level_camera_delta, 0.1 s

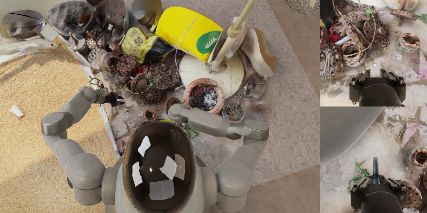R 84 1444 333, 0 100 0, -68 0 74, 17. L -230 1497 518, 54 82 18, 33 -1 -94, 28. Camera 1552, 0 95 31, 100 0 0

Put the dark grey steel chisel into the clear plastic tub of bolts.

R533482504500500500483 L500500500500500500499
